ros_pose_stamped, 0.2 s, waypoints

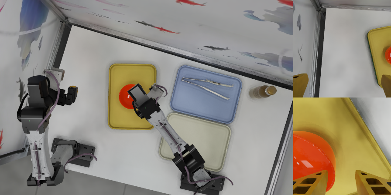R 279 32 82, 6 11 -99, -41 -90 -13, 34. L 275 355 321, 49 0 -87, 0 -100 0, 94. Camera 255 1 1543, 4 2 -100, 22 -98 -1
right_pose: {position: {x: 0.2792, y: 0.0322, z: 0.0824}, orientation: {x: -0.975, y: 0.214, z: -0.015, w: 0.062}}
right_gripper: {position: 0.0340}
left_pose: {position: {x: 0.2747, y: 0.3553, z: 0.3211}, orientation: {x: 0.967, y: -0.001, z: 0.254, w: 0.002}}
left_gripper: {position: 0.0940}

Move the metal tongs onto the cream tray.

right_pose: {position: {x: 0.3133, y: -0.0138, z: 0.1141}, orientation: {x: -0.996, y: 0.038, z: -0.005, w: 0.077}}
right_gripper: {position: 0.0342}
left_pose: {position: {x: 0.2747, y: 0.3553, z: 0.3213}, orientation: {x: 0.967, y: -0.001, z: 0.254, w: 0.002}}
